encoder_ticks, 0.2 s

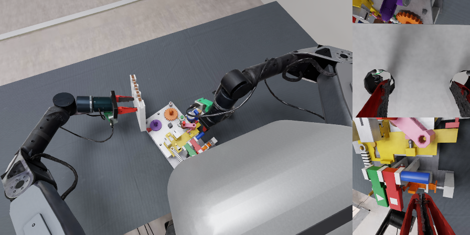R joints 32 139 -50 -3 -71 78, 312 -111 143, -13 32 -94, 17 -93 -34, 0. L joints -25 153 -124 -63 67 -103, 518 106 165, -18 -91 -38, 94 -5 -33, 58. Camera 169 76 773, 34 -15 -93, -40 -91 0
2409,3628,1481,2018,1235,2930,0,1766,3787,639,1327,2807,872,58

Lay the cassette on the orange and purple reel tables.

2459,3605,1359,2203,1312,2917,41,1777,3747,740,1228,2740,775,53
